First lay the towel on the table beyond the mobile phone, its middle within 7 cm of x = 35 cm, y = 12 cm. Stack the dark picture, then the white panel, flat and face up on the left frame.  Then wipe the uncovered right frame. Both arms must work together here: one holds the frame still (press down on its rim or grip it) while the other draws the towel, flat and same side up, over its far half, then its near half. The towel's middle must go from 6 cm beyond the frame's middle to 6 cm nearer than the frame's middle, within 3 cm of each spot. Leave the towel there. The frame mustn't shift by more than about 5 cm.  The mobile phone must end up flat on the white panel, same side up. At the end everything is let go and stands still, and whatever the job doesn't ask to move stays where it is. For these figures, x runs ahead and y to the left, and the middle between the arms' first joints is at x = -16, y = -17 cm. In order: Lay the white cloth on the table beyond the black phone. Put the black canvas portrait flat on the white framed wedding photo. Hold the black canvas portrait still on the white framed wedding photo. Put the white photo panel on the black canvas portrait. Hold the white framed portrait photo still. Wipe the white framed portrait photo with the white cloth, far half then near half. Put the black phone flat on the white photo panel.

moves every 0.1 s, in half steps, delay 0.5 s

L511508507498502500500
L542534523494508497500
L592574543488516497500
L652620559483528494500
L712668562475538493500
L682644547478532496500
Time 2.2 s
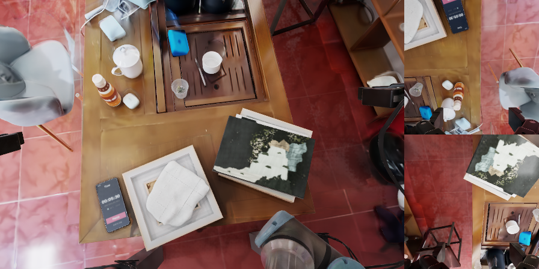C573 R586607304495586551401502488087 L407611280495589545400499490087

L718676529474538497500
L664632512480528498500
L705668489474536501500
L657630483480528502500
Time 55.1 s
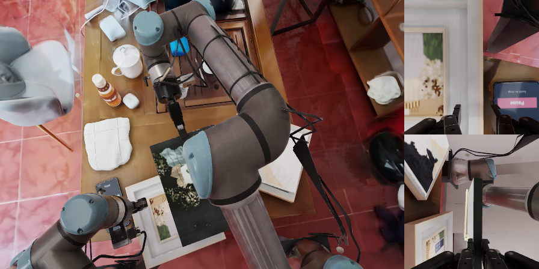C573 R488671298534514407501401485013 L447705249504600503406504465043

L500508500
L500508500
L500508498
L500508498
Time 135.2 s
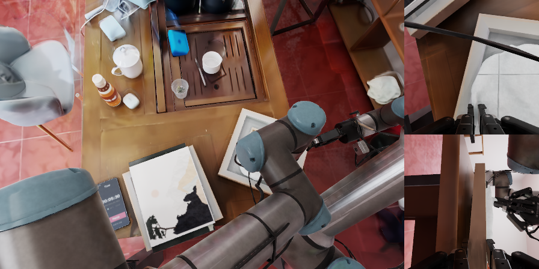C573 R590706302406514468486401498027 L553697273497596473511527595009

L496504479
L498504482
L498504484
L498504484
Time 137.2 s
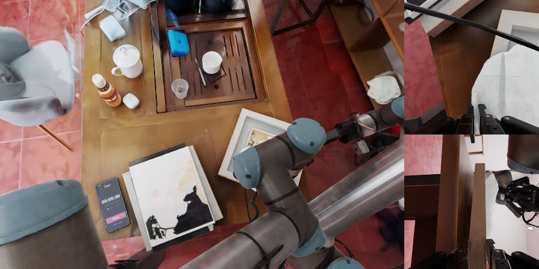C573 R590706302406514468486401498027 L552698264497596473511527595009

L498502496
hold
hold
hold
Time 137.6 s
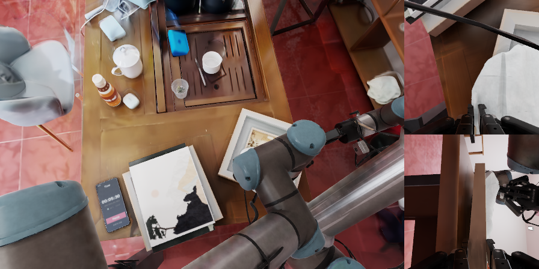C573 R590706302406514468486401498027 L552698263497596473511527595009

hold
hold
hold
R500500500500500500514 L500500502500500500517
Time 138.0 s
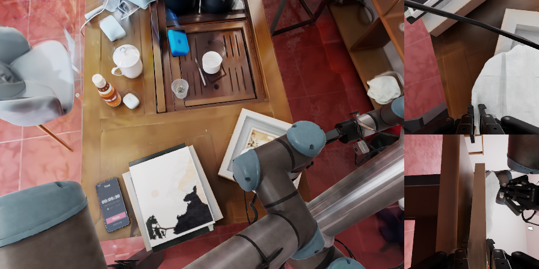C573 R590706302406514468486401498027 L552698262497596473511528595009

R500500500500500500511 L500500502500500500517
R500500500500500500511 L500500502500500500517
R500500500500500500511 L500500502500500500517
R500500500500500500505 L500500502500500500507
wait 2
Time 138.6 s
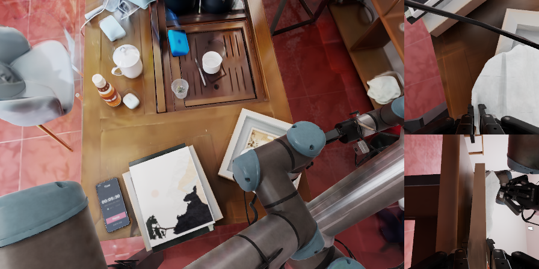C573 R590706302406514468486401498027 L552698262497596472511528595009

hold
hold
hold
hold
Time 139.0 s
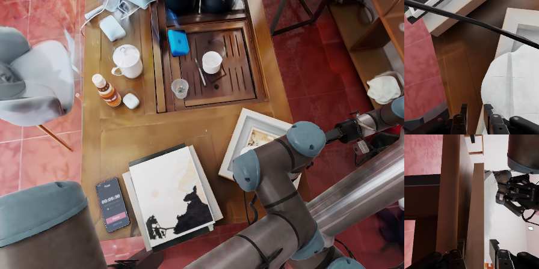C573 R591706302406514468486401498038 L552698262497596472511528595026

hold
L500488504
L500476504
L500464504
L499454506
L499462506
R504500500 L495464511
R510500503 L490466519
R514498504 L487466525
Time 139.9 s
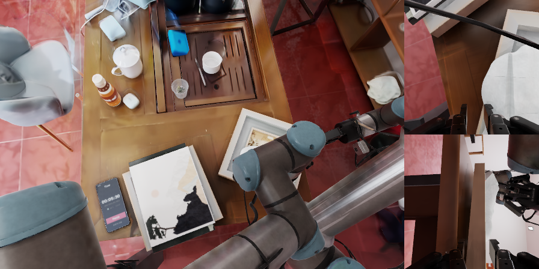C573 R591706302406514468486401498038 L552697262496596472511528595026

R517498506 L484464530
R516498504 L485468528
R516498504 L485468528
R518498504 L482468530
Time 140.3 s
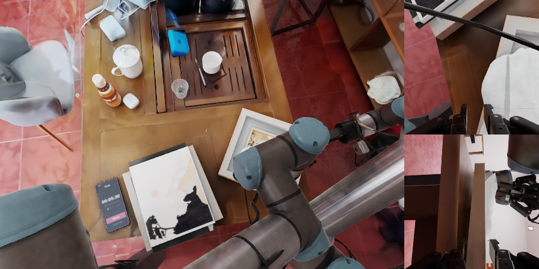C573 R591706302406514468486401498038 L552693263496596472511528595026

R517498506 L480468532
R519498506 L480466534
R517498506 L482470530
R523480507 L475460541
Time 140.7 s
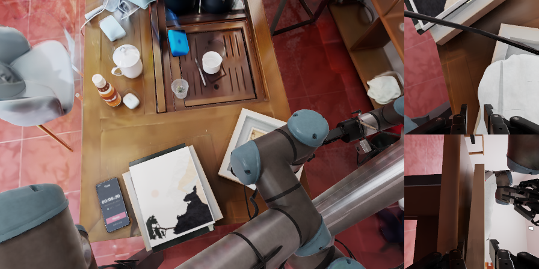C573 R592706303406514468486401498038 L550689265496596472511528595026

R529460509 L468450551
R535442510 L459440562
R539428512 L454432569
R541422515 L451428573
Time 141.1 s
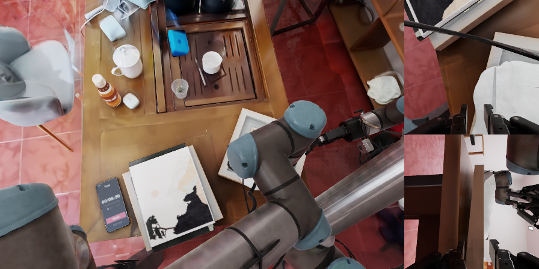C573 R594705304406514468486401498038 L547686269496596472511528595026

R543420515 L449426575
R533438512 L461442558
R523456507 L473460539
R514474504 L485476524
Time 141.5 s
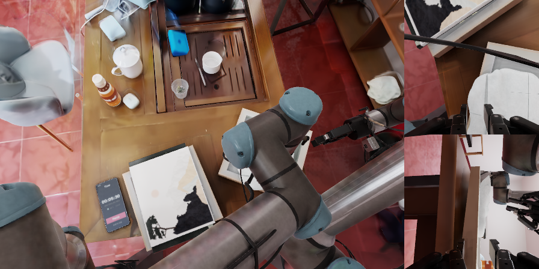C573 R598702305406514468486401498038 L544681274496596472511528595026

R506486501 L494486513
R504494500 L497492508
L499494506
L500496504
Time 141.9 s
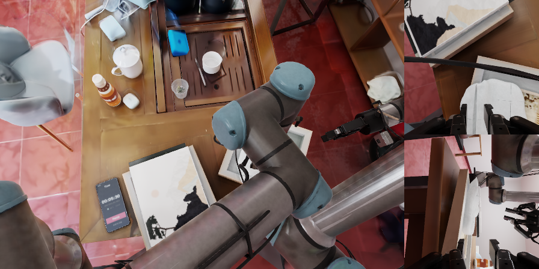C573 R602693306406514468486401498038 L538673282496596472511528595026

hold
hold
hold
hold
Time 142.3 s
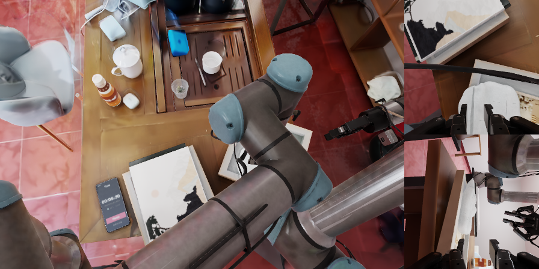C573 R603691307406514468486401498038 L537671284496596472511528595026

hold
L496502500502498500500
L482502502502490502500
L459504505504480504500
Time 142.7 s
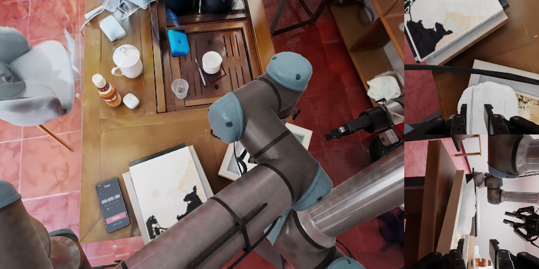C573 R604691307406514468486401498038 L537670284497596472511528595026

L431508508505466507500
L400510511507454509500
L370514509509440511500
L344520507511426513500
L321526502510416515500
L299532493512406517500
L284540484512398517500
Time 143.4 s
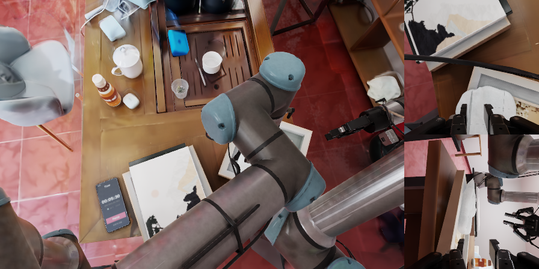C573 R604691307406514468486401498038 L533671285498596474504526596026

L272548470514390518500
L265556457514384518500
L263564443514382516500
L266570429514380516500
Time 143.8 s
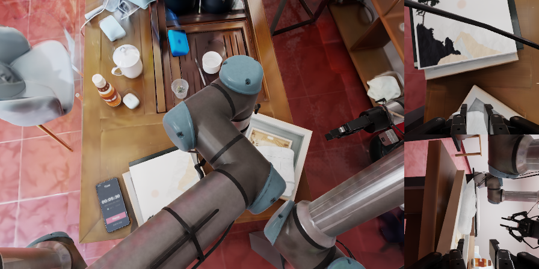C573 R604691307406514468486401498038 L518672286499597477480523595026

L272578418513380513500
L283582409513382512500
L296586402513384512500
L310588398513390510500
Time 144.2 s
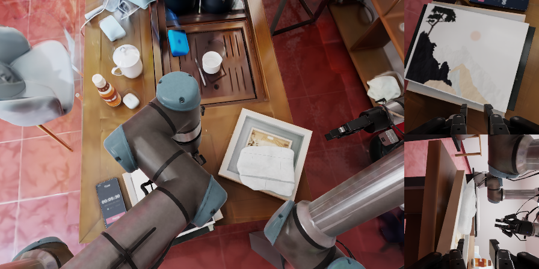C573 R604691307406514468486401498038 L492676285501598483440515579026

L329586396511398509500
L348582400509406507500
L370576407509416505500
L393568417508428505500
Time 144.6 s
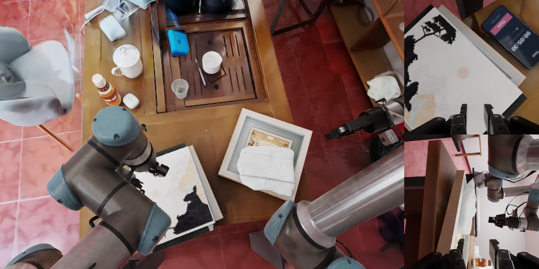C573 R604691307406514468486401498038 L464684276502599490409506541026

L415556432506442505500
L439542449504458502500
L462528465502474502500
L478518479502486500500
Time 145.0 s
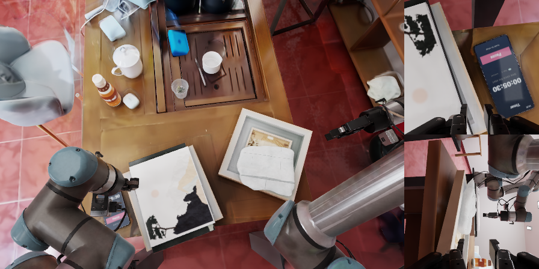C573 R604691307406514468486401498038 L442694265502600496400501497026

L489510489500492500500
L495506493
L496504496
L498504496
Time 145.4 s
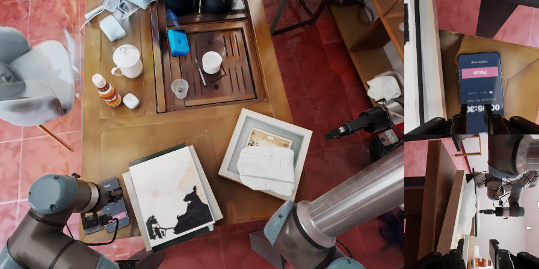C573 R604691307406514468486401498038 L429702255500600500406500467026

L498504496
hold
hold
hold
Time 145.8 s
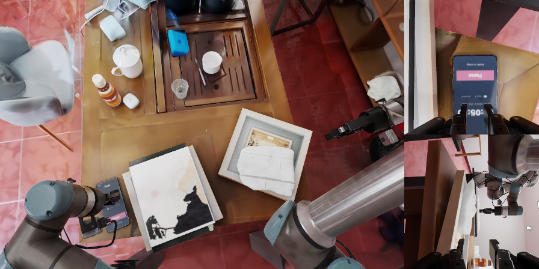C573 R604691307406514468486401498038 L427703253500600500407500463026

hold
hold
L500508502500502500540
L500516502500500500540
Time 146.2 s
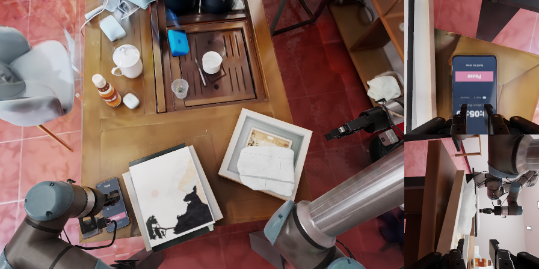C573 R604691307406514468486401498038 L427704253500600500407500462026

L500518502500500500540
L500522500500500500540
L500524500500500500540
L500524500500500500529
L500524500500500500521
L500524500500500500520
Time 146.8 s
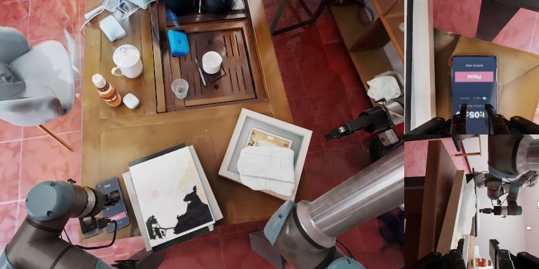C573 R604691307406514468486401498038 L426705253500600500407500462035

L500522500500500500506
L500520500
L500516500
L500514500
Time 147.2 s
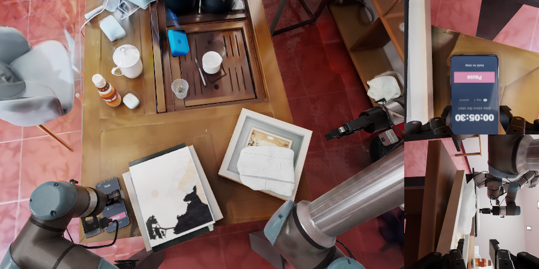C573 R604691307406514468486401498038 L426708253500600500407500462075

L500514500
L500512500
L500512500
L500510500
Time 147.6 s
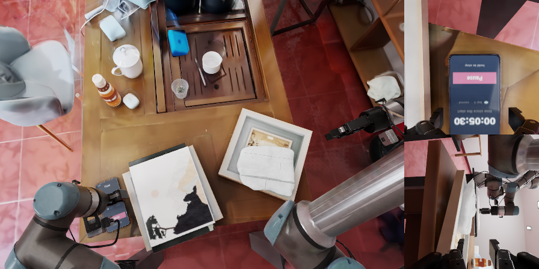C573 R604691307406514468486401498038 L426710253500600500407500462087

L500510500
L500508500
L500508500
L500508500
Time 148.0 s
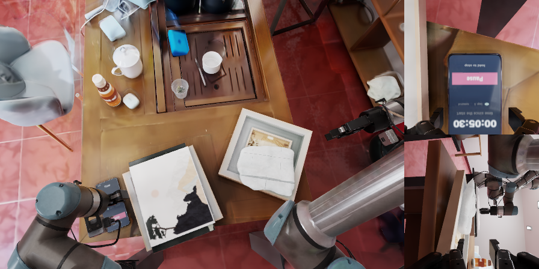C573 R604691307406514468486401498038 L426712253500600500407500462087

L500508500
L500508500
L500508500
L500508500
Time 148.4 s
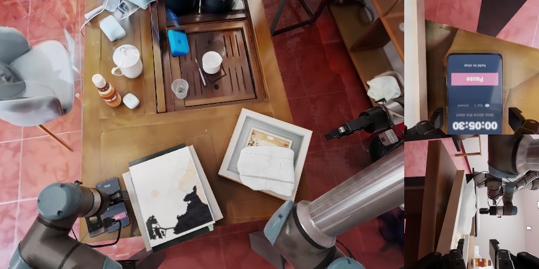C573 R604691307406514468486401498038 L426713253500600500407500462087

L502508500
L502508500
L502506502
L500504502
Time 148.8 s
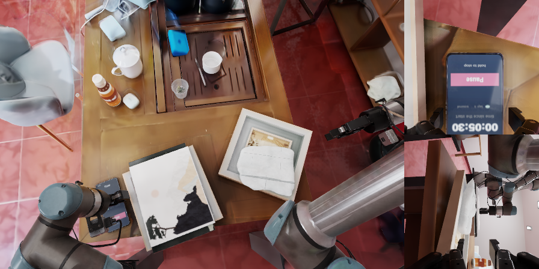C573 R604691307406514468486401498038 L426714253500600500407500462087

hold
hold
hold
hold
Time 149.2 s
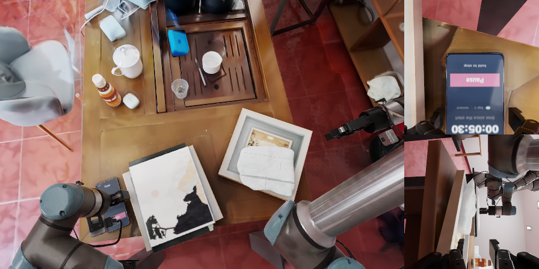C573 R604691307406514468486401498038 L426715253500600500407500462087

L500500500500500500460
L502500500500500500460
L502500500500500500460
hold
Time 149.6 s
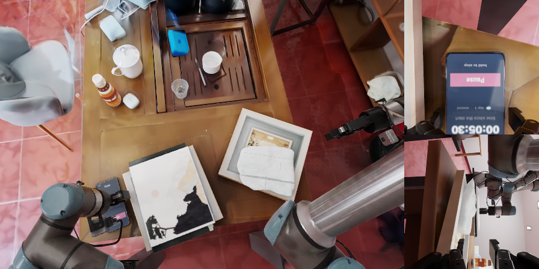C573 R604691307406514468486401498038 L426716253500600500407500462087

L500498498500500500460
L498492498500500500460
L500494500502500500460
L500494500
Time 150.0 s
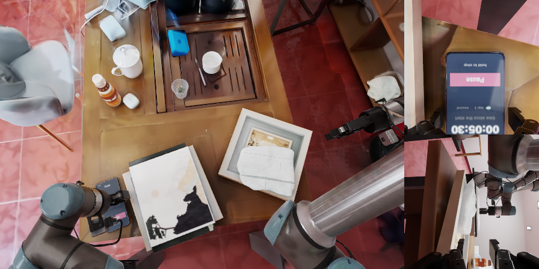C573 R604691307406514468486401498038 L426716253500600500407500462082

L500496500
hold
hold
L494476497
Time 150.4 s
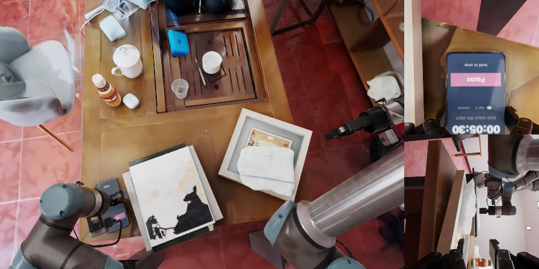C573 R604691307406514468486401498038 L426715253500600499407500462078

L490454497
L490410497
L492374499
L492348499
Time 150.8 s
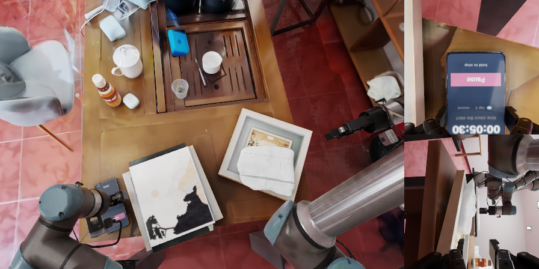C573 R604691307406514468486401498038 L426715253500600500407500462078

L494332499
L494366497
L496406498
L496444498
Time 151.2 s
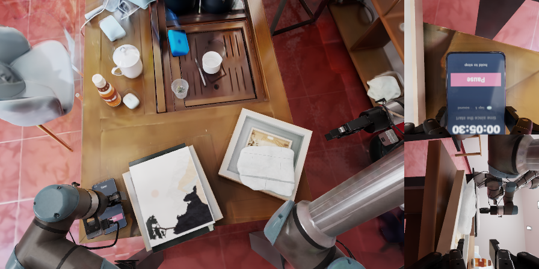C573 R604691307406514468486401498038 L425710252500600500407500462078

L498470500
L500484502
L500492502
L500496502
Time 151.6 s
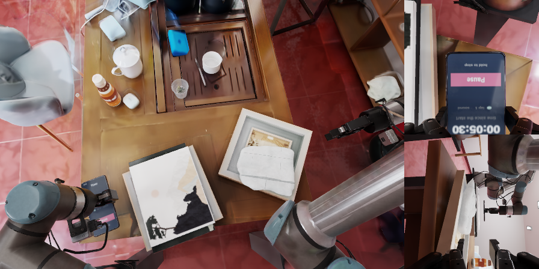C573 R604691307406514468486401498038 L425693252500600500407500462078

hold
hold
hold
hold
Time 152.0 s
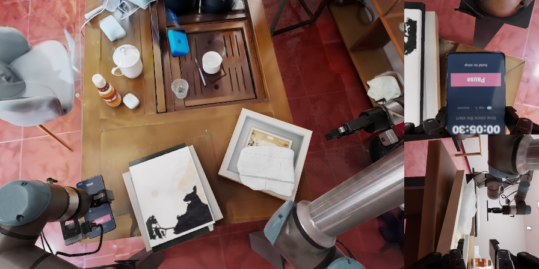C573 R604691307406514468486401498038 L424688252500600500407500462078

L513504508
L546508523
L598514545500502498490
L654522560
L708530564502504496490
L746538552503504494490
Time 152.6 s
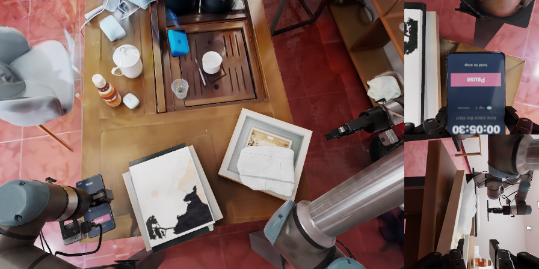C573 R604691307406514468486401498038 L424687252500600500407500462078

L700532533502504496490
L702534513502504496490
L684534497
L654530489500502496490
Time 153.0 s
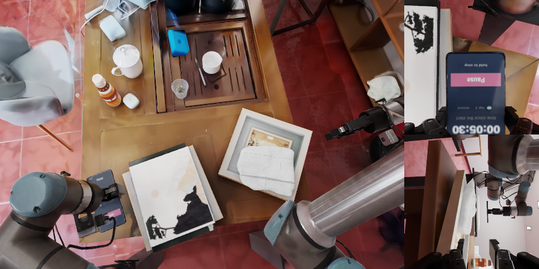C573 R604691307406514468486401498038 L434688257501600501407501463078

L610522488
L567514492
L537508494
L519504496
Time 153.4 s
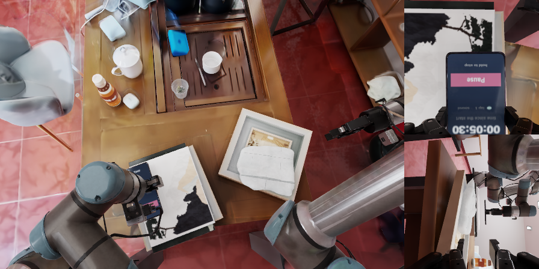C573 R604691307406514468486401498038 L457692262502600502407503464078

L508502497
L504500498
hold
hold
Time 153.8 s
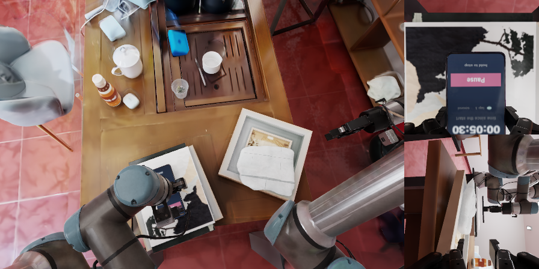C573 R604691307406514468486401498038 L474695261503600502406504465078

hold
hold
L498502500
L498504500
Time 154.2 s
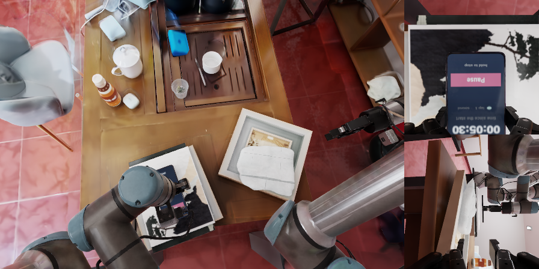C573 R604691307406514468486401498038 L476696261504600502406504465078

L498506500
L498508500
L498510500
L498510500
L498510500
L498510500
L498510500
L498510498
L496510498
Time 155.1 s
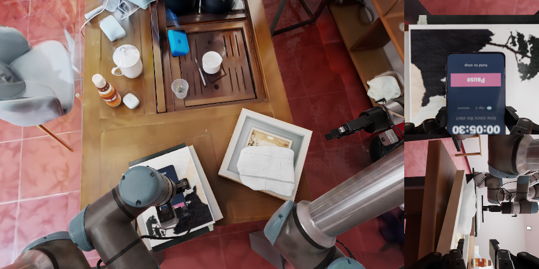C573 R604691307406514468486401498038 L477696261504600502406504465078

L496510498
L498510498
L498508500
L498510500
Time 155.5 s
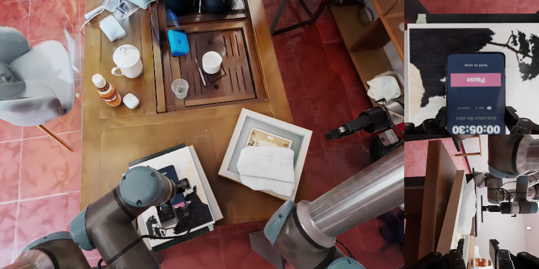C573 R604691307406514468486401498038 L477697261504600502406504465078

L498510500
L498510500
L498510500
L498510498
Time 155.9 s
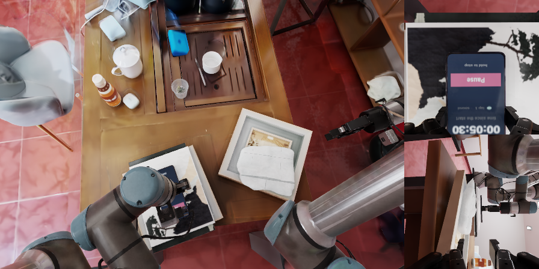C573 R604691307406514468486401498038 L477698261504600502406504465078

L498510498
L498510498
L498510498
L498508500
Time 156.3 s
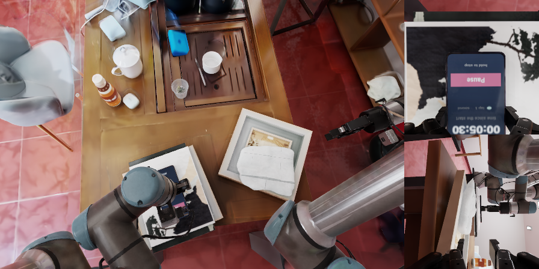C573 R604691307406514468486401498038 L477699261504600502406504465078

L498506500
L498504500
L498504500
L496502498
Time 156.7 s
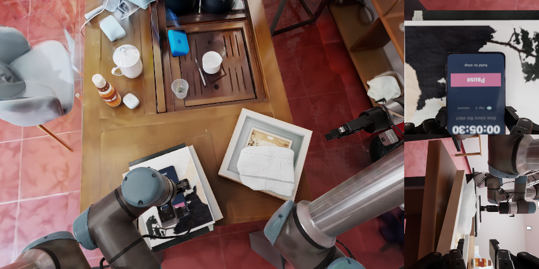C573 R604691307406514468486401498038 L477700261504600502406504465078

L496502498
hold
hold
hold
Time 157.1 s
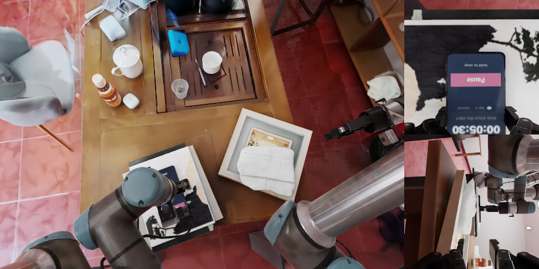C573 R604691307406514468486401498038 L477701261504600502406504465078

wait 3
L502500502500500500514
L502500502500500500510
L502500502500500500510
L502500500500500500510
L502500500500500500507
hold
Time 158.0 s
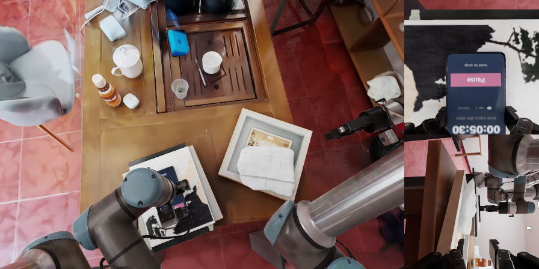C573 R604691307406514468486401498038 L476701260504600502406504465078

hold
hold
hold
hold
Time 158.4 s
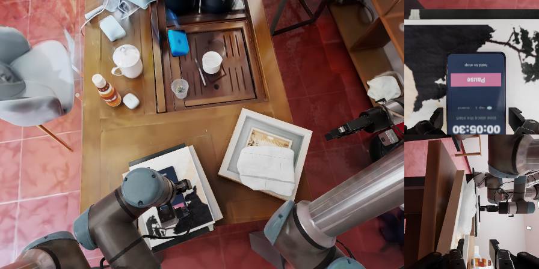C573 R604691307406514468486401498038 L476701261504600502406504465087

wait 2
L498474500
L498448500
L483416504
L469392509
L452374513
L438364515
L430358516
L426354518
L440388511
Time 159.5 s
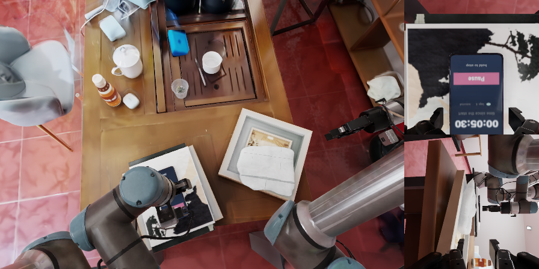C573 R604691307406514468486401498038 L476696261504600502406504465087

L459422507
L475456503
L488478501
L494490501
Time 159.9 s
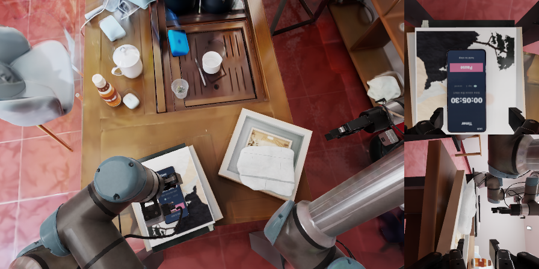C573 R604691307406514468486401498038 L471682262504600502406504465087

L496494500
hold
hold
hold
